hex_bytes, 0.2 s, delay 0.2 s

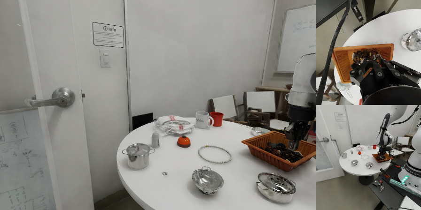R 525 303 556, 0 100 0, -92 0 -39, 12. Camera 403, 0 25 97, 100 -1 0

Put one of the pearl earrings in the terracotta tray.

7FF80386C800800800FF0
